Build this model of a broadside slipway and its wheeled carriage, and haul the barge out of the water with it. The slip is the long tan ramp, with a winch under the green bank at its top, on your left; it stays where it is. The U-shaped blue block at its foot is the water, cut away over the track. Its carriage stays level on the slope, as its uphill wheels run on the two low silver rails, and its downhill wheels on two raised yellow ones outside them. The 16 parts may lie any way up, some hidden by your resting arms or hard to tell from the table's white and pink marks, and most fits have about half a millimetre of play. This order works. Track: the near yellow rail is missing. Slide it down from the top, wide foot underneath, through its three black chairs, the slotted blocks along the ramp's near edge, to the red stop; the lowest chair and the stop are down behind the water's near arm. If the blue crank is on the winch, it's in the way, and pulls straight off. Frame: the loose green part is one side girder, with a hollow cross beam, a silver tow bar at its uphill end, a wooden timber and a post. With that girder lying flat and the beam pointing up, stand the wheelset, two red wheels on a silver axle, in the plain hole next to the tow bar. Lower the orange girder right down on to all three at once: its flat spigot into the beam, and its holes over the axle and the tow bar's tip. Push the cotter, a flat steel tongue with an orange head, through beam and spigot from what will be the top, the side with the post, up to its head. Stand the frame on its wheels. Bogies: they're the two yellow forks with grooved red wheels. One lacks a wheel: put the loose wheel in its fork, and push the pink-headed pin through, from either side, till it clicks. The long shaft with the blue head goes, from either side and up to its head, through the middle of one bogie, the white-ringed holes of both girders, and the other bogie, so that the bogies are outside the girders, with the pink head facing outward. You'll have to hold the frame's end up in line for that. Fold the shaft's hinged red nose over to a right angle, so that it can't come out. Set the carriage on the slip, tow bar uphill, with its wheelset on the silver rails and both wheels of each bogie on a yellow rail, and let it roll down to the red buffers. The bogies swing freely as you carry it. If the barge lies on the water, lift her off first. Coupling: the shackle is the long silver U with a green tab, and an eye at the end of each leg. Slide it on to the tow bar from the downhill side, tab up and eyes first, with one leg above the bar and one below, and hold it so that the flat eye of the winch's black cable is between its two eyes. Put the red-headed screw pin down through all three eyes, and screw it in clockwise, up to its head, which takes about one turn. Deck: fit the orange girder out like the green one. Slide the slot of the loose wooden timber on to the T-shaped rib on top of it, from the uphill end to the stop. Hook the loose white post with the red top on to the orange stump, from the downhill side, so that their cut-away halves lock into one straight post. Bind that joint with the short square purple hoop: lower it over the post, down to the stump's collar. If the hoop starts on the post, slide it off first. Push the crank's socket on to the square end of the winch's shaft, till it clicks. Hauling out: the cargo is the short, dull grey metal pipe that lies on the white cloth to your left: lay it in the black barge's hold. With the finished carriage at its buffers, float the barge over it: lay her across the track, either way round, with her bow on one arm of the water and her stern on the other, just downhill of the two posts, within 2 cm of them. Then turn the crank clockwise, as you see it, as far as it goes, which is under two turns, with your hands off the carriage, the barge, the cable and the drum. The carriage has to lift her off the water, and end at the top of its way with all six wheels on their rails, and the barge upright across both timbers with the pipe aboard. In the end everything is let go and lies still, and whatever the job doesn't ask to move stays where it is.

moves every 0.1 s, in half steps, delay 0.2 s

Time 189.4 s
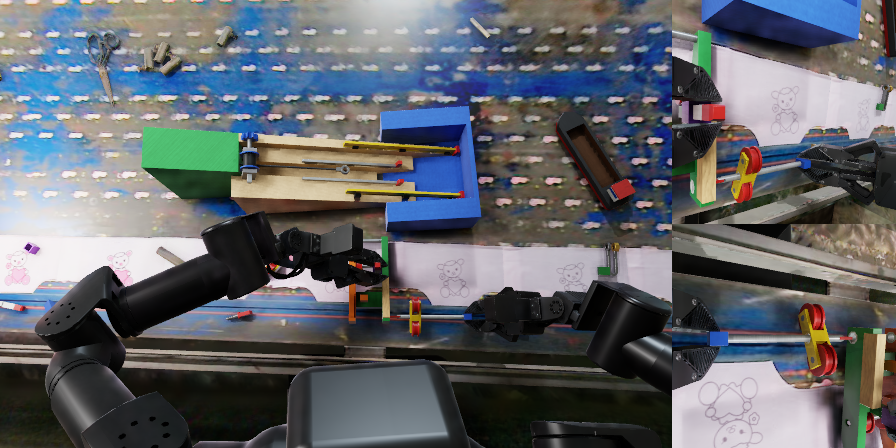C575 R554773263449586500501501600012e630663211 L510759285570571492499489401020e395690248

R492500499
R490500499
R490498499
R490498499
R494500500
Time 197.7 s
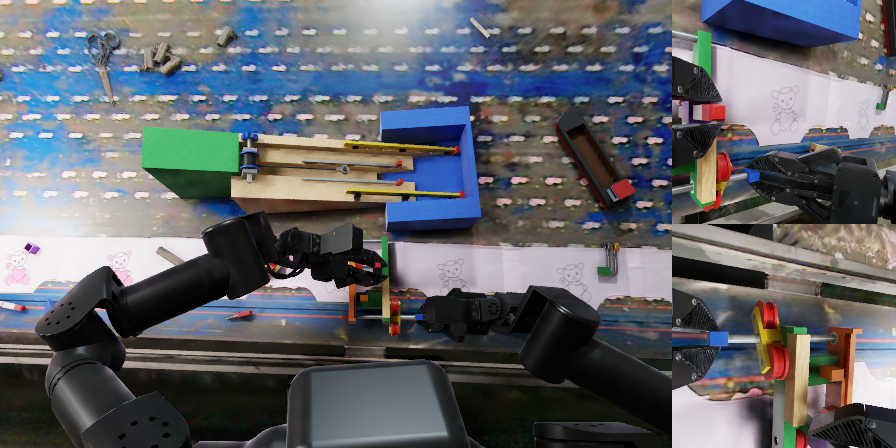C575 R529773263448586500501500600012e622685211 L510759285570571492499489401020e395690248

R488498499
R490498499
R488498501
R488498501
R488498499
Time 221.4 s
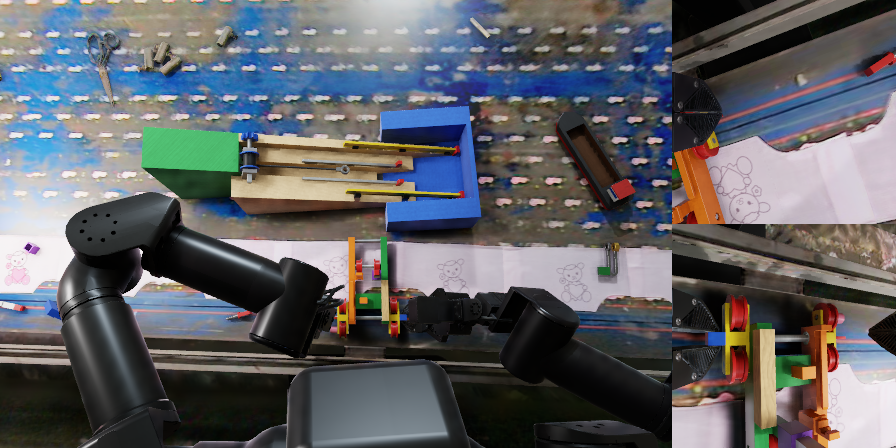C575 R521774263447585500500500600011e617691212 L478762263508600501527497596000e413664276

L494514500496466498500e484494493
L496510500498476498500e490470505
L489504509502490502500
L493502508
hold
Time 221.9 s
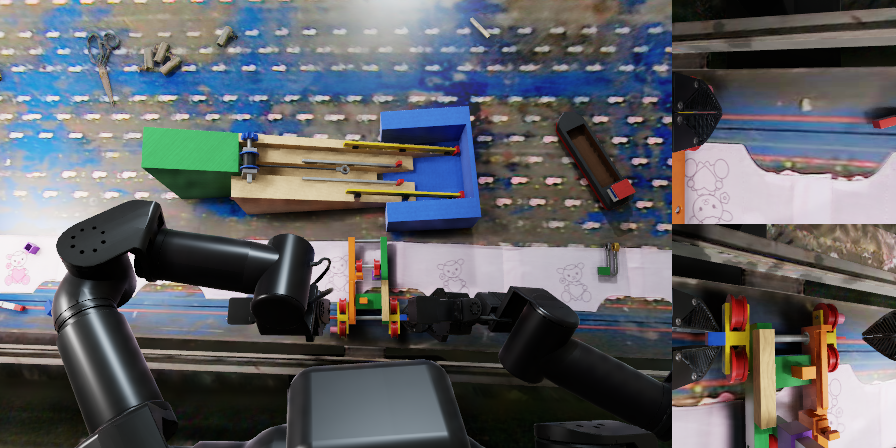C575 R521774263447585500500500600011e617691213 L476765263509600501501499600000e409668273

hold
hold
L502510500
L504516498
L505520492
L505520492e509490509
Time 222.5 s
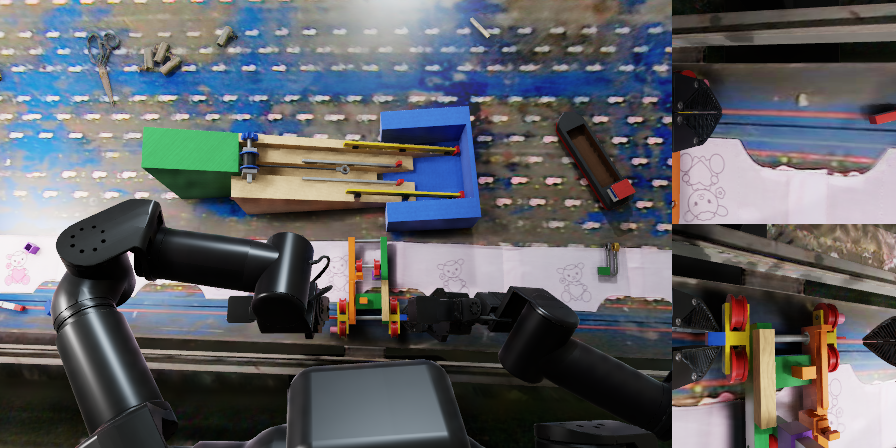C575 R521774263447585500500500600012e617691213 L476766264509600502501498600000e410668274

L507520492e513488511
L502516502
L502518500
L500520498
L504518494
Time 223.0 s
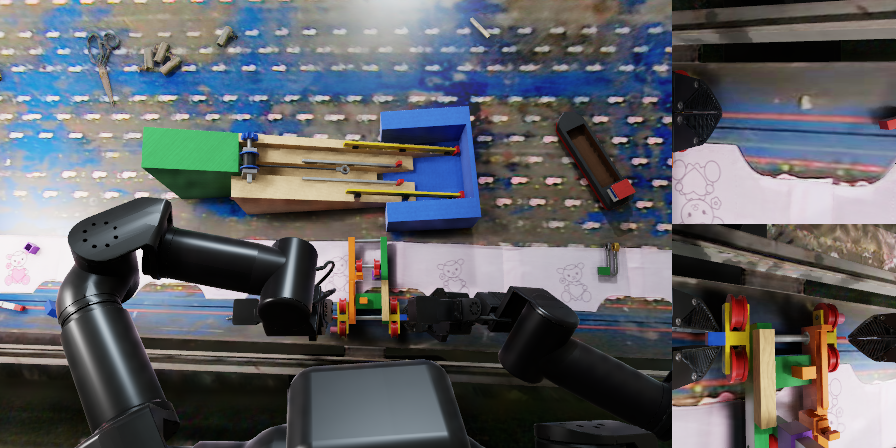C575 R521774263447585500500500600012e617691213 L477770263509600502501498600000e412668275

L510518495e514500507
L514512497e517496509
L512506501
L512502501
L512502501
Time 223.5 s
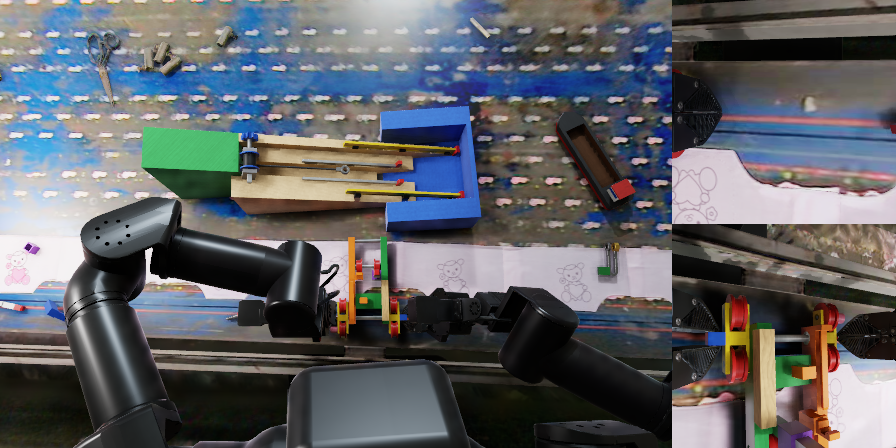C575 R521774263447585500500500600012e617691213 L479774262508600501501499600000e414669275

L512500501
L514500501
L512500501
L512498501
L510498499
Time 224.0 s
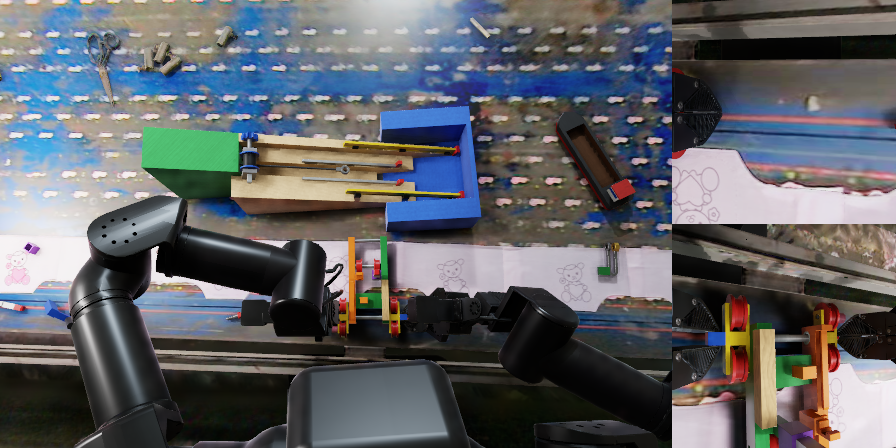C575 R522774263448585500500500600012e617691213 L480774263508600501501499600000e416669276

L510498499
L510498499
L510498499
L510498499
L510498499
L510498501
L510498501
L508498501
L508498501
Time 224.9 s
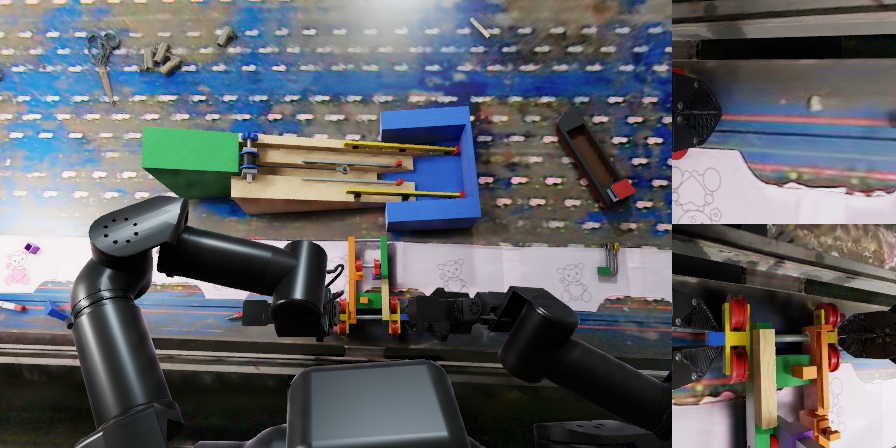C575 R522774263448585500500500600012e617691213 L480774263508600501501499600000e414669276

R498498498500500502527 L482484501
R498496500500500502527 L458470501
R500496498500500500523 L441462506500490498500
R502498496500500500509 L437464508502480498500
R518470495 L451468511502458494500
R536442496 L465472512503438490500
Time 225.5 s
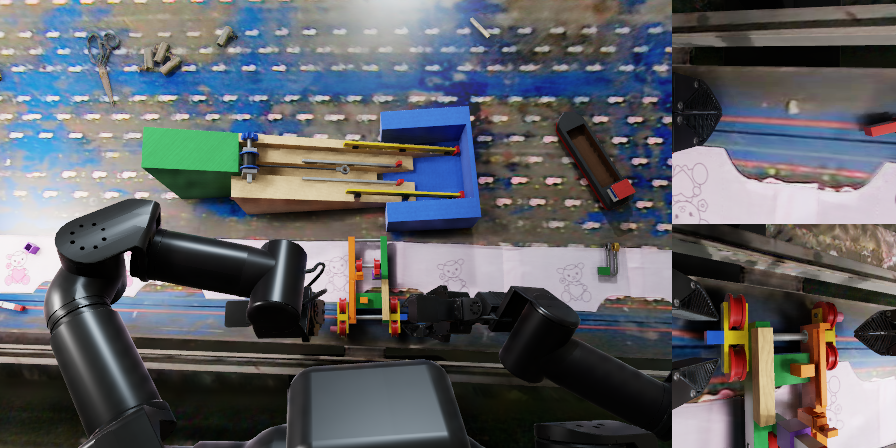C575 R521774264447585501501499600036e618689212 L471768262510599501495499600000e404665271

R538444501 L469474514503430488500
R528460500 L469476508501432486500
R504480500494512494514 L469478508499432484500
R487492507491526489514 L468478506497432484500
R459490511489544489536 L466476506495432484500
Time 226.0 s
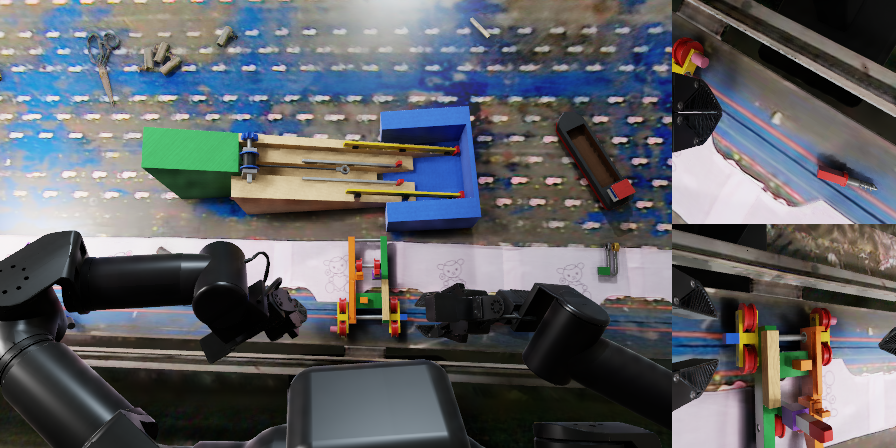C575 R529764264450587501505501600040e620686212 L465761265519598511441502580000e385662254

R451490515487556487529 L468476506495432484500
R441488512490556495540 L467478508493432481500e455488399
R453486509494532498530 L478488500495462490500e474494434
R472486506492536495520e484498581 L476490496495462488500
R491494519497530488509e497482602 L488492495497472490500
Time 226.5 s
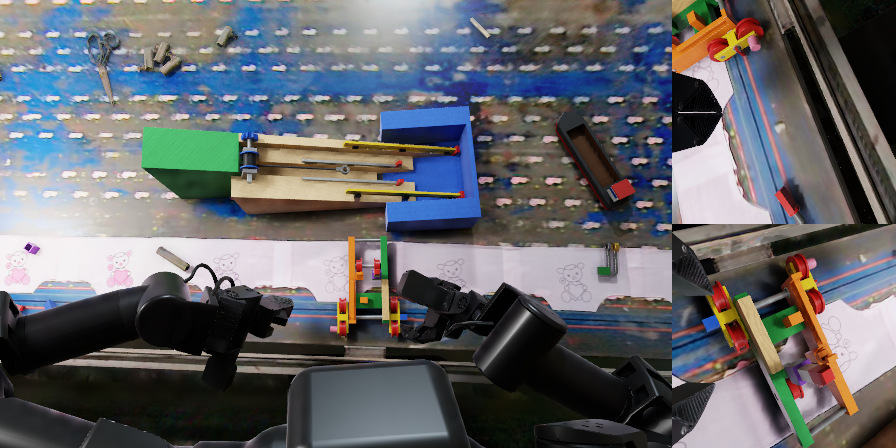C575 R519764265459591510543509590089e605704215 L459755268525595520409515539000e373659232

R480486527493552483505e462510588 L478488497493462487500
R466474532491572483500e451516579 L480480503491446479500
R456468535491590483500e446524562 L470478504490436477500
R458468533487604481500e437530548 L468480498488438475500
R466476530484616477500e424540527 L470480500486440473500
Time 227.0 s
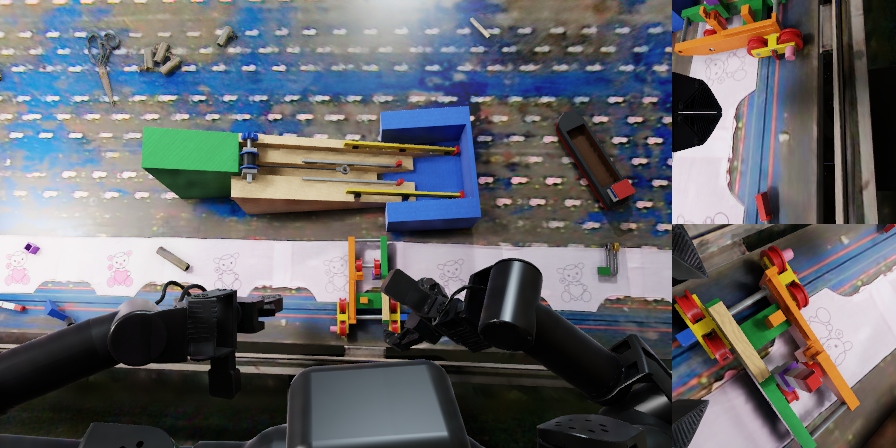C575 R513765268464591519560507580100e601705223 L455751270530591527405532497000e369654218

R475490520480624475500e455504575 L470480500484438473500
R480502505480618477500e478452645 L470478504484438473500
R486510495484608477500e469388724 L472478502484440471500
R505516492490590477500e454368731 L472476506484442469500e507460454
R526524498494578476500e433358720 L472476506484442469500e507460458
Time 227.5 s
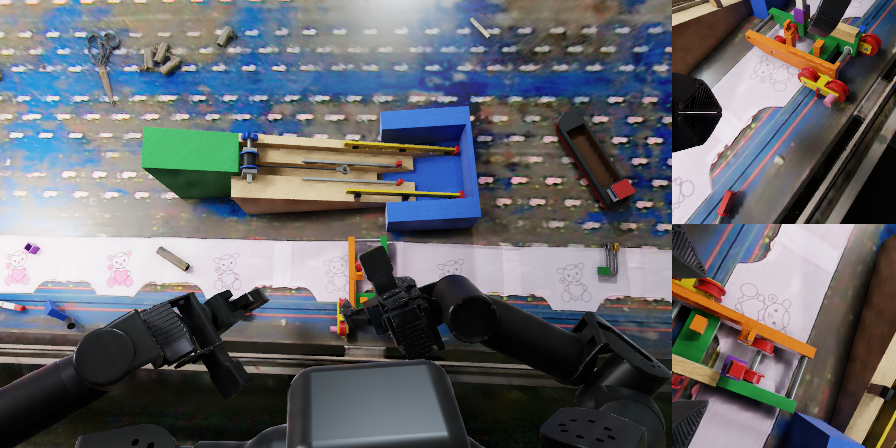C575 R499759275479592532594510533100e593704237 L449744272538586534433551445000e369645202

R548528501498558474500e442374674 L470480502482444469500
R562528508502540476500e455394627 L474478502480446467500
R555518516505522480500e472422580 L471476510480446467500
R525502514507502490500 L469474514482446465500
L469474514481446463500
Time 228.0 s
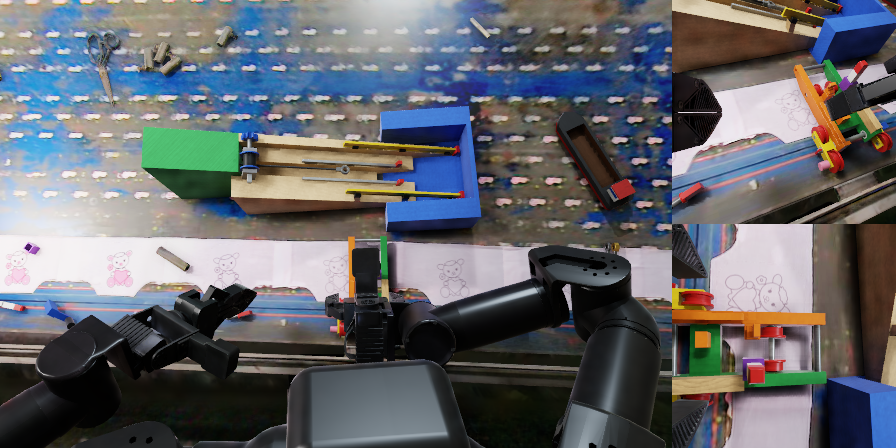C575 R502762275500594533600500499100e586688263 L444738274545580540487550415000e371639191

L469476512479448462500
Re489474521 L469474514479450462500e512484473
Re484468527 L471474512479450460500e512482475
R496498502 L469476510477452460500
L471476508475452458500
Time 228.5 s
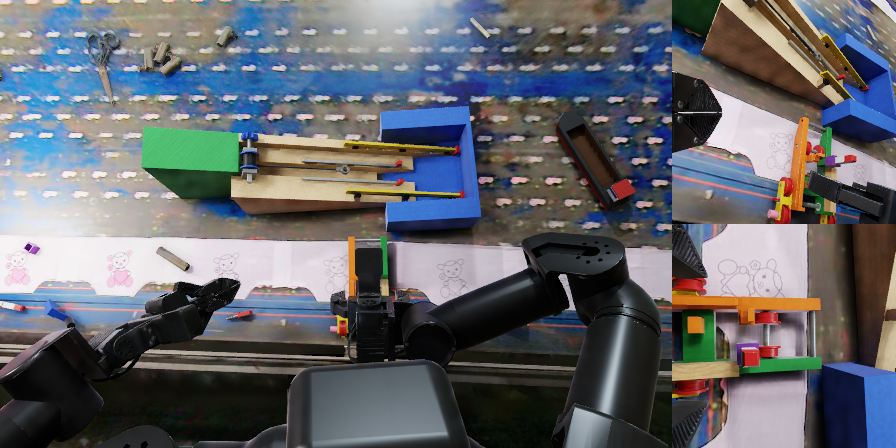C575 R503762275500594534600500499100e584683268 L438731277552571548543526414000e374636182

Re489478517 L477480508482464469500
Re485472521 L481486507487476479500
R498496502 L492494501493488487500
L494498502
L500500500
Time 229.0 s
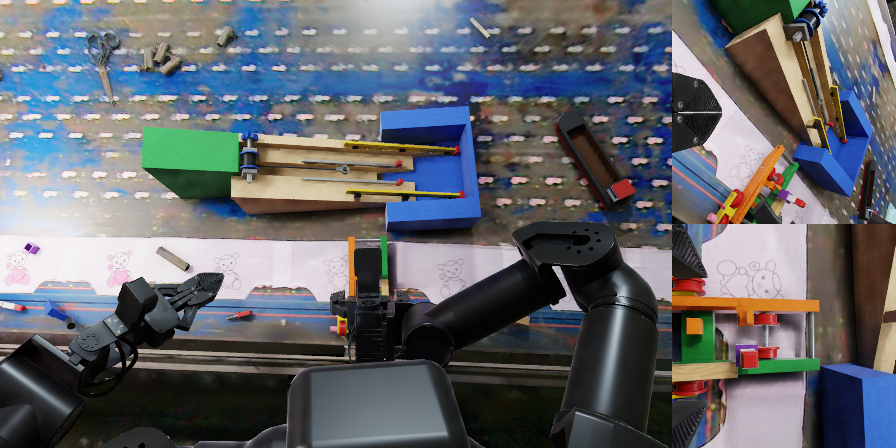C575 R503762275501594534600500500100e581679271 L433727278555565552569500428000e376635178

hold
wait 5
R497522508498500502500
R495544518
R501550518
R501546512e486502503
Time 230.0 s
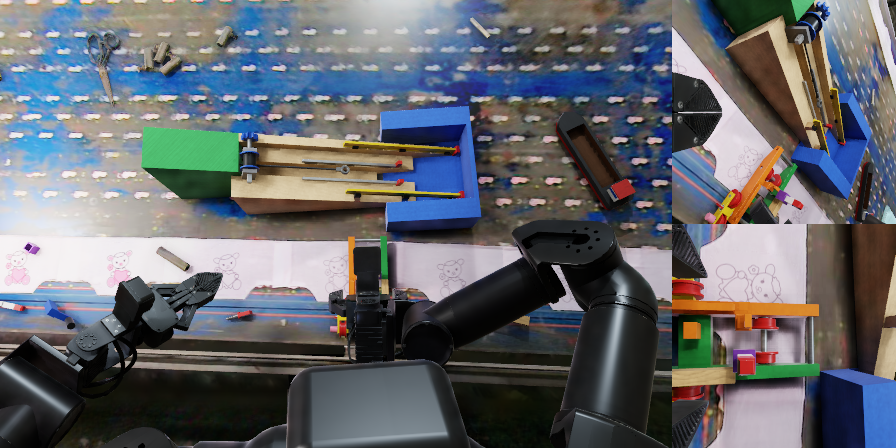C575 R501765277499594534600501500100e580678272 L433727278555565552569499428000e376635178

R502536506e485496507
R503522510
R501510508
R502504504
R500502500500498500470
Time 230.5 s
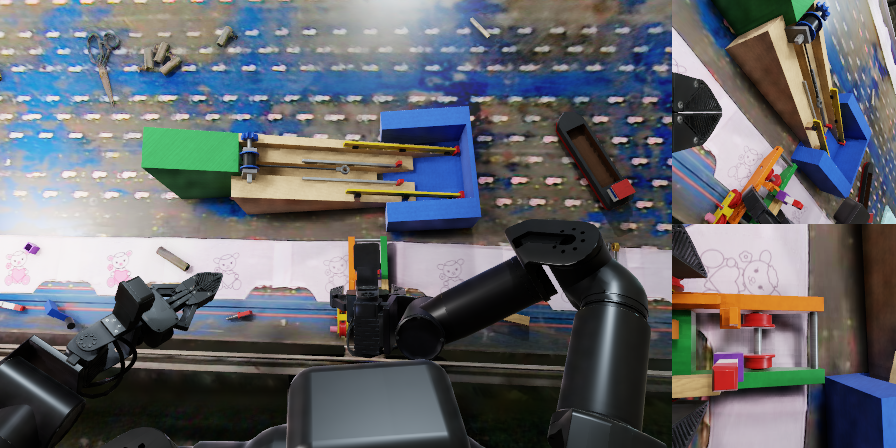C575 R501773279499594533600501500100e578679272 L433727278555565552569499428000e376635178

R502502500500498500470
R502500500500500500474
R502500500500500500488
R504500502500500500487
R504500502500500500487
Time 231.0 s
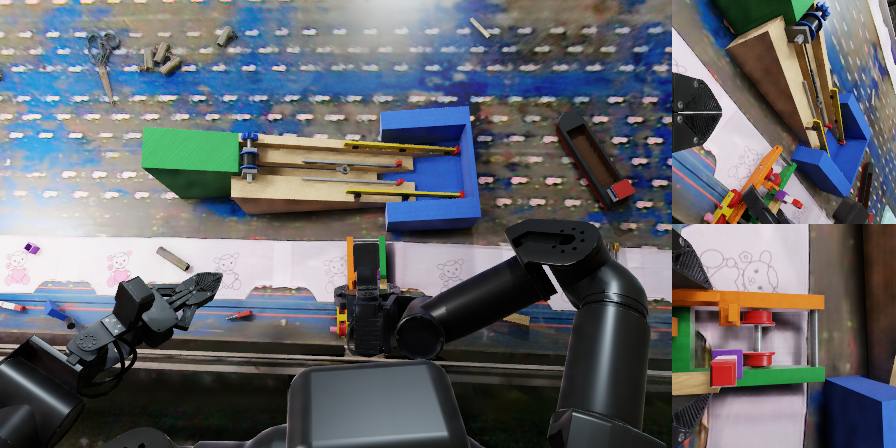C575 R501773279499594533600501501084e578679272 L433727278555565552569499428000e376635178

hold
hold
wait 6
R500478500
R500456500
R494440504
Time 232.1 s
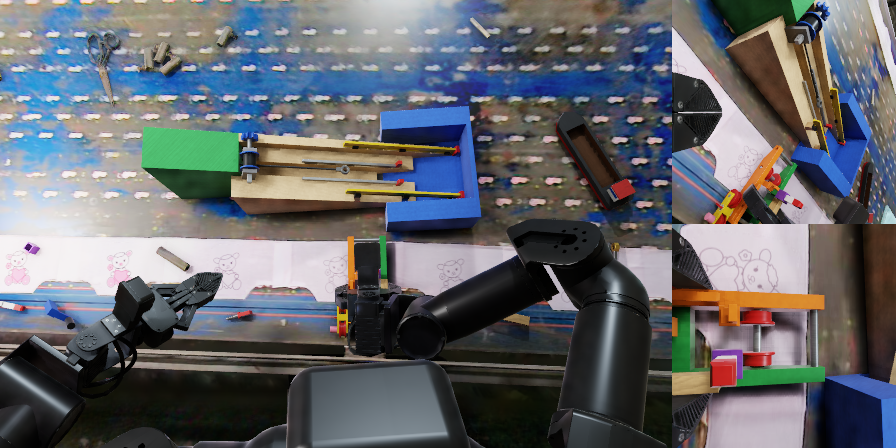C575 R502772279499595533600500501084e579678272 L433727278555565552569499428000e376635178

R494438504
R496428496e499456518
R499418488e497448522
R501404482500492500490
R502396476498484500490
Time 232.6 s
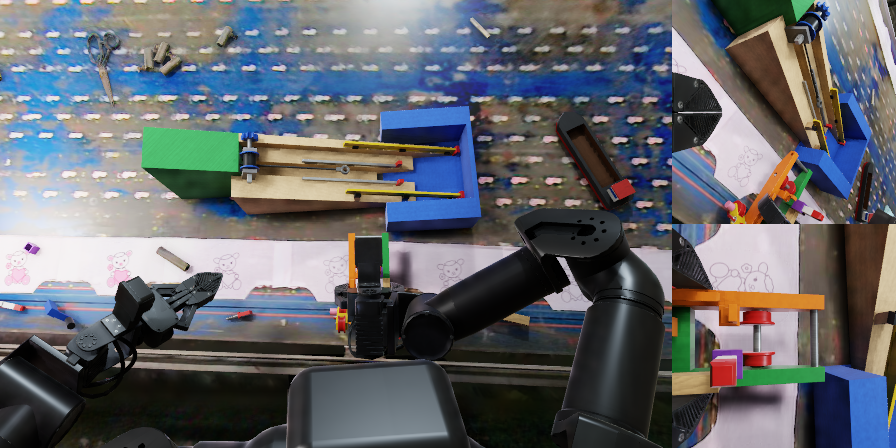C575 R503756277500595532600500500084e582668275 L433727278555565552569499428000e376635178

R506394494498470502490
R512396507496458502490e557374494
R520402535498454502490e566364478
R524408558500452500490
R531428580502454498490
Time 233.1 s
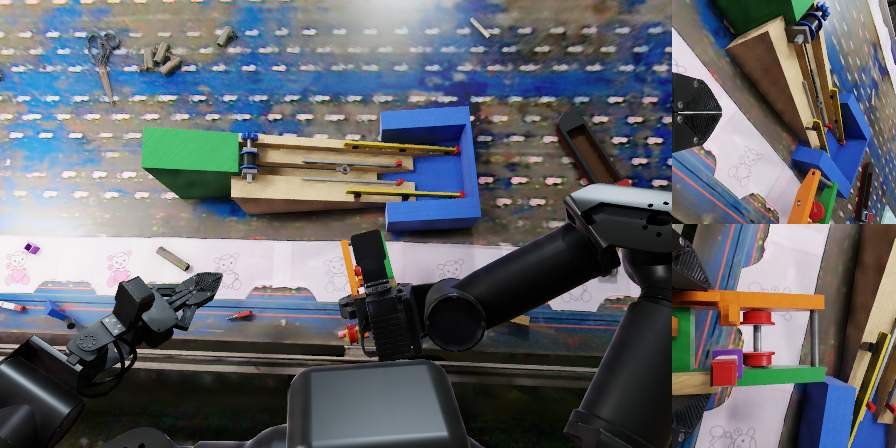C575 R506734273491597523595501531084e591648274 L433727278555565552569499428000e376635178

R532442592502454500490
R535466599500454500490
R533480602502454498490
R531496600502454498490
R524506596502452500490e485528517
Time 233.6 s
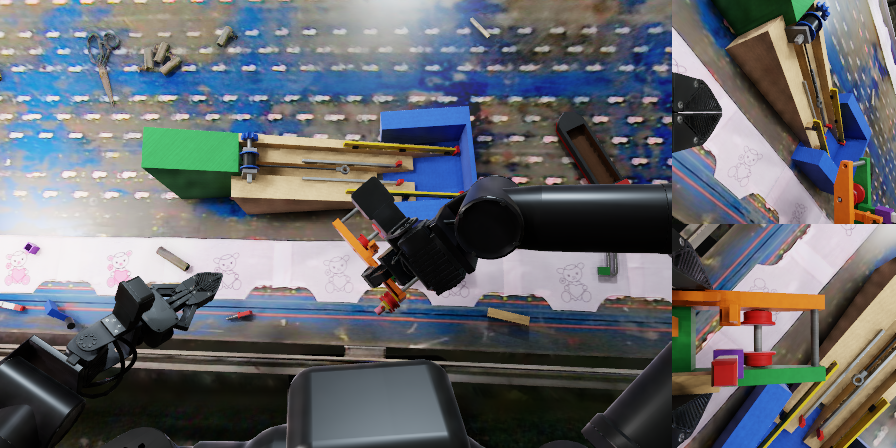C575 R514723292483597515572501570084e599633269 L433727278555565552569499428000e376635178

R520518590502452502490e489548517
R513528579500452506490
R511534575500450506490
R513540579500446506490
R515550581500444506490
